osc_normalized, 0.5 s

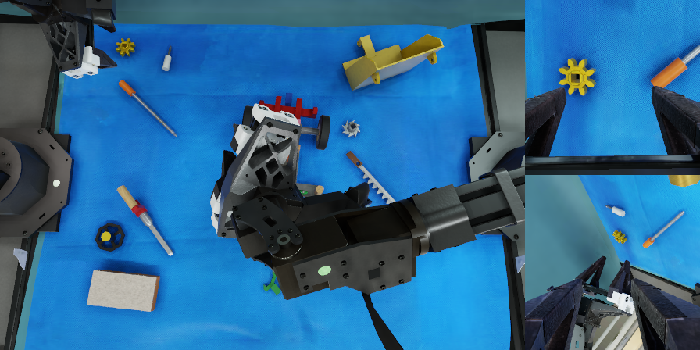R 7 48 225, 71 26 -65, -70 35 -62, 35. L 234 286 85, 17 -34 -92, -98 -8 -16, 62. Camera -136 20 657, 23 -1 -97, 1 -100 1

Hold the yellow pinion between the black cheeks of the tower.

[-0.007, 0.004, 0.001, 0.000, 0.005, 0.000, -0.14, 0.170, 0.079, -0.088, 0.092, 0.157, -0.056, -0.99]
